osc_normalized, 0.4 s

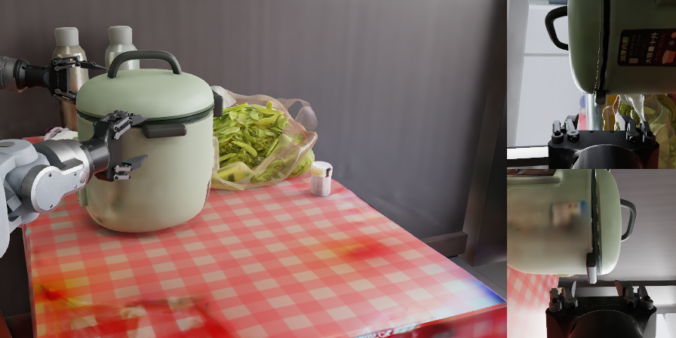R 376 5 234, 85 52 -7, 7 1 100, 63. L 473 396 247, 81 -58 -9, -7 6 -100, 63. Camera -26 -836 519, 56 75 -35, 80 -60 2

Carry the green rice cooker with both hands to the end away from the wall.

[0.002, 0.016, -0.006, -0.017, -0.007, 0.000, -0.23, -0.012, -0.013, -0.018, 0.014, -0.014, -0.007, -0.24]
